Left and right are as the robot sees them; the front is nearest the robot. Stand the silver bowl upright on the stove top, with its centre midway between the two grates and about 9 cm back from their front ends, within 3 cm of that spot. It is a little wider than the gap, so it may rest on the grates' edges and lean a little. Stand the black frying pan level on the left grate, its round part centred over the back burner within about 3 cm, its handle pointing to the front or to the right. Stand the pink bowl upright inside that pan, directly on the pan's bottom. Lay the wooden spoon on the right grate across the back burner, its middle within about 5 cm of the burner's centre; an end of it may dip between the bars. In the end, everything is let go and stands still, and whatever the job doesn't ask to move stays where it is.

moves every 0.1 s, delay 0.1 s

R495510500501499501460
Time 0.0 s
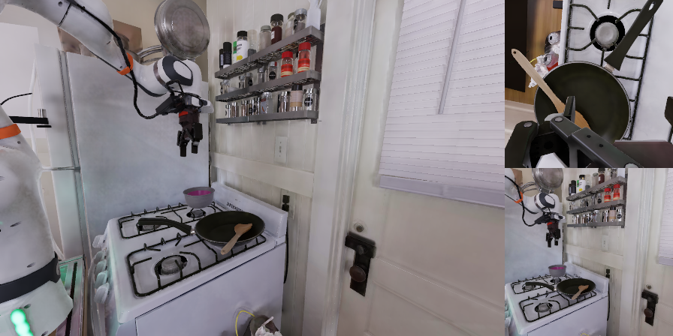C510 R440526416503596471431523569087e373443336

R490519499502498502460
R483531499503497503460
R478538499504496504460
R475541498505495505460
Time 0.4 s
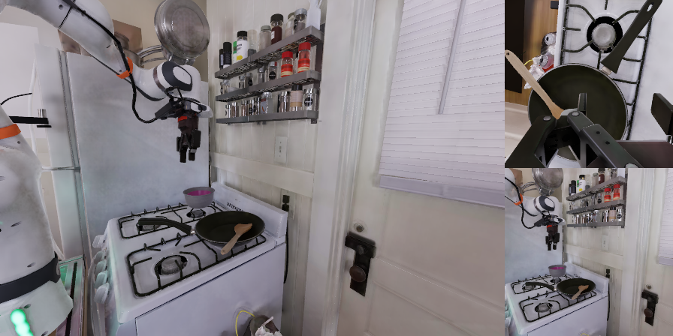C510 R438534416501596472429521568057e373443336

R474541497506495505460
R474539496506495505460
R474538495506495504460
R474538495506495504469
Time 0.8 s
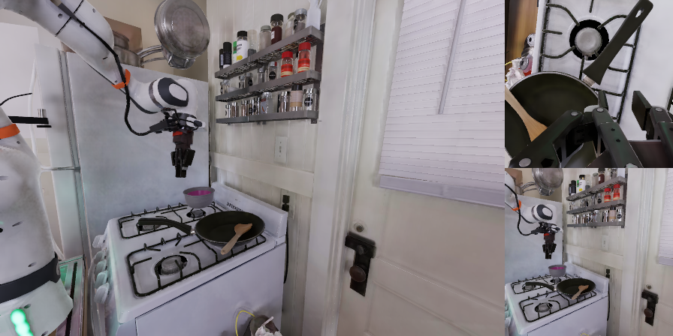C510 R431547416497597475426515565022e372443336

R474538496507495504478
R474538496507495504487
R475537496506495504500
R481525496505496503500
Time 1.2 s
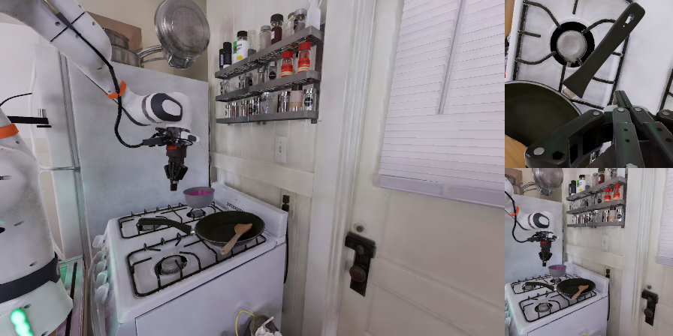C510 R424560415494598479422509562000e372443335

R483522498505497503500
R486519500505497503500
R486518500504497503500
R487516500504497502500
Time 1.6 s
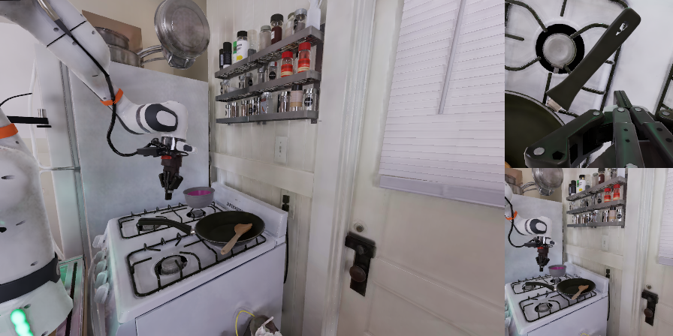C510 R420566414493598482421505561000e372443335

R490511501503498502500
R492510502503499502500
R493509503503499502500
R493509503503499502500
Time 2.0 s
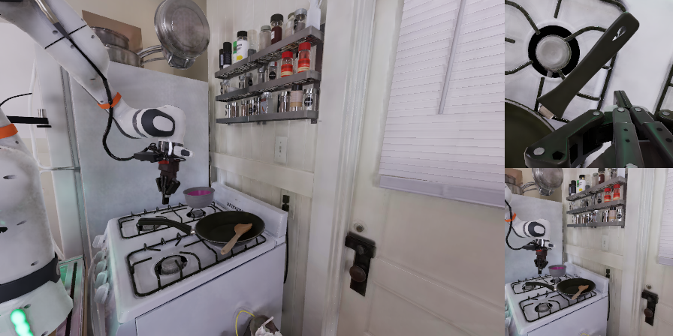C510 R418570414492598483420503559000e372443335

R492510503502498502500
R492510503502498502500
R492511503502498502500
R493508504502499502500
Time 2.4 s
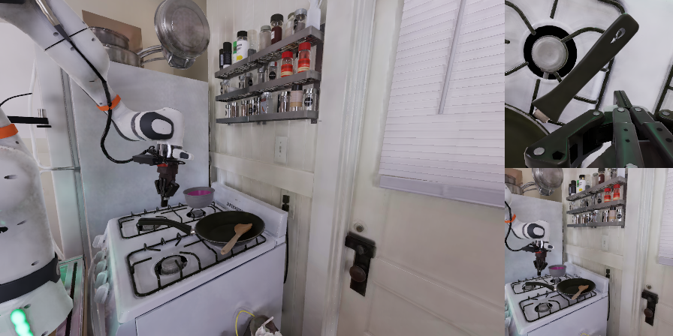C510 R417572414491598484419502558000e372443335

R494505504
R496503504
R496502504
R496502504
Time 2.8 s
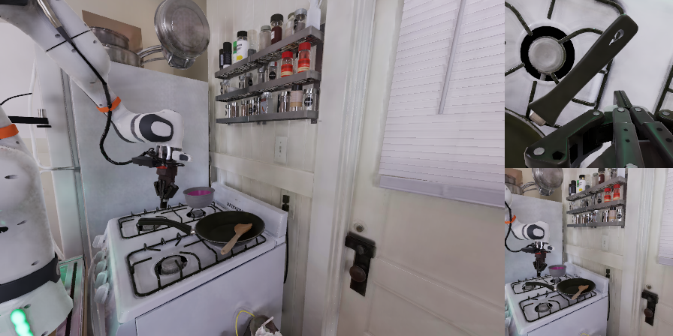C510 R416573413491598484419502558000e373443336

R496502504
R497501503
R498501502
hold
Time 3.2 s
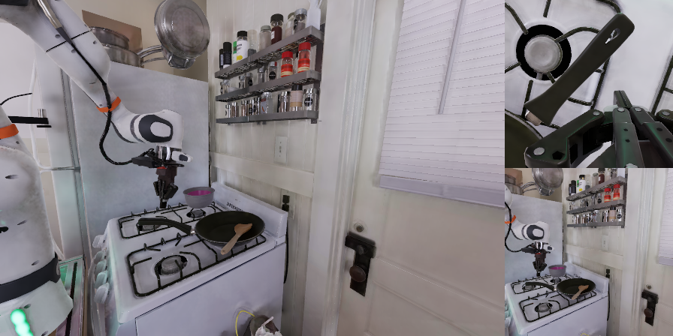C510 R415573414490598485419500558000e373443336

hold
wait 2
R501510499500498500500
R502520497500496500500
R503530492499494501500
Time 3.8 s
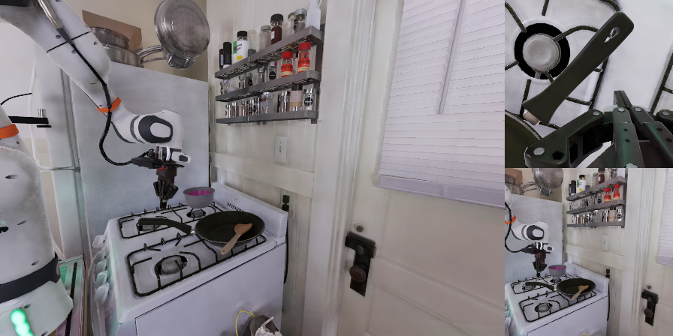C510 R415574415490598486418500557000e373443337

R505535488498493501500
R507528480498492501500
R511518474497492500500
R512508477498494499500
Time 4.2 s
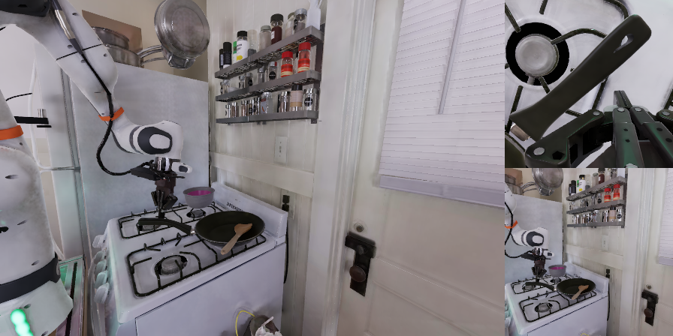C510 R414584411488598484414498551000e377443340

R514501477498495498500
R514498478499495497500
R514496477499495497500
R513495478499496497500
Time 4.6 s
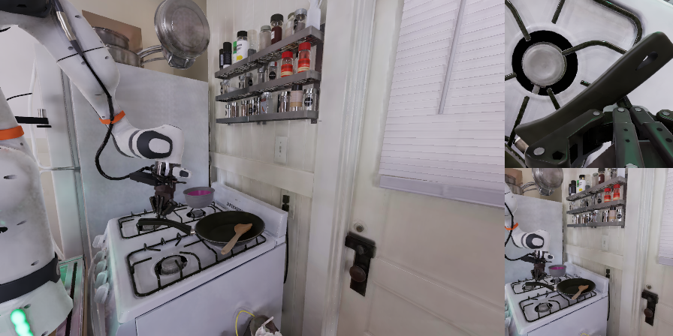C510 R416586406487598483412497548000e377443340

R512494479499496497500
R512494481499496497500
R511494481499497497500
R512494481499497497500
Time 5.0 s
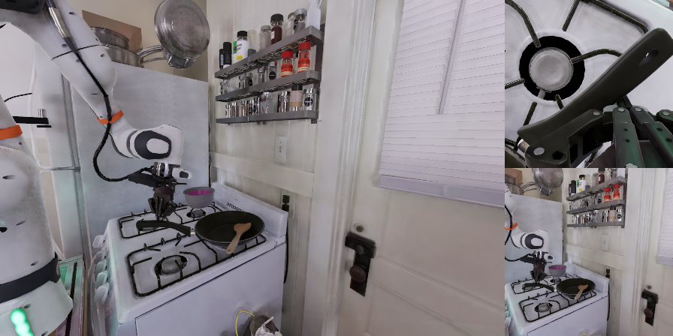C510 R416586403488598483411497545000e376443338

R512494481498497497500
R511494483498497497500
R510495486498498497500
R509495488499498497500
